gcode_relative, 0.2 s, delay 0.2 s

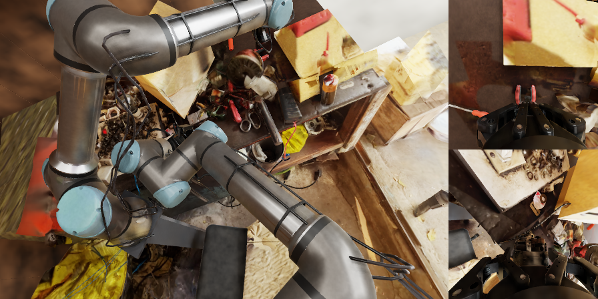R 307 402 38, 50 -3 -87, 86 13 49, 88. L 754 352 58, -7 7 -99, -69 -72 0, 0. Camera 110 5 793, 27 35 -90, 42 -88 -22

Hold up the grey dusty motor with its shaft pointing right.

T1 G91 G1 X-1.8 Y0.5 Z0.7
T2 G91 G1 X0.0 Y0.0 Z0.0 A0.0 B0.0 C0.0 S0.1
